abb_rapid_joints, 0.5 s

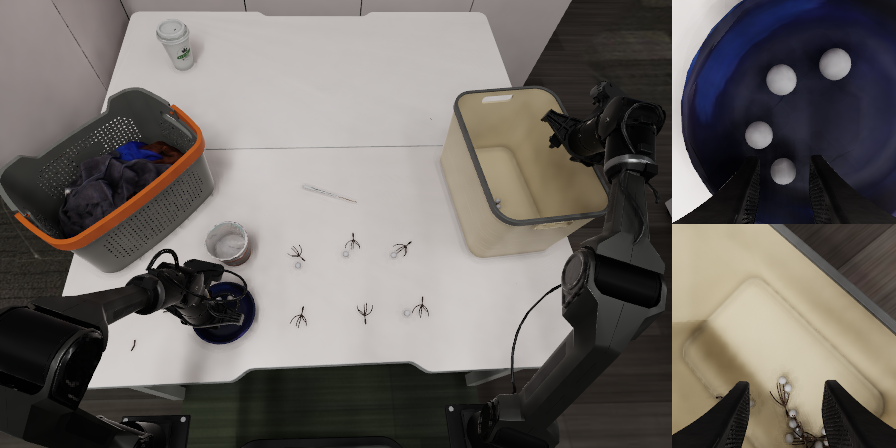R joints -21 119 -119 -2 65 21, 494 -500 256, 46 -18 -87, -64 -75 -18, 39. L joints -18 102 -38 -1 32 -4, 227 226 26, -1 0 -100, -23 -97 0, 28. Camera -2 -2 866, 48 -5 -88, -3 -100 3
T_ROB_R: MoveAbsJ [-21.4,118.9,-118.9,-1.8,64.6,21.2], vmax, fine, tool0;
T_ROB_R: g_MoveTo 39.0;
T_ROB_L: MoveAbsJ [-18.4,101.8,-37.7,-1.4,31.9,-4.3], vmax, fine, tool0;
T_ROB_L: g_MoveTo 27.6;

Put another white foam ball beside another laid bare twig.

T_ROB_R: g_MoveTo 40.1;
T_ROB_L: MoveAbsJ [-18.6,102.9,-37.8,-0.8,31.7,-5.0], vmax, fine, tool0;
T_ROB_L: g_MoveTo 16.9;
